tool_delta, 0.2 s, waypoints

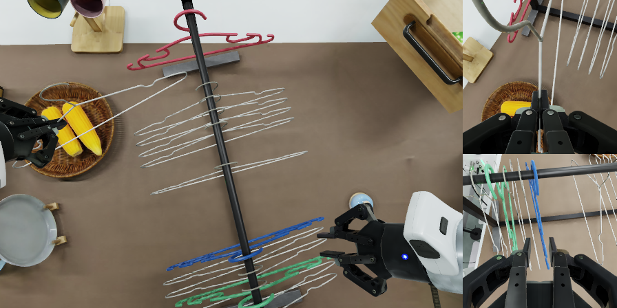R 164 532 -73, -57 82 -5, -11 -2 99, 29. L -324 530 142, 25 86 43, 58 22 -78, 3. Camera 874, 0 99 16, 100 0 0

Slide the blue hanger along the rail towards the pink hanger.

R500517523516503483499 L555487586491503517497
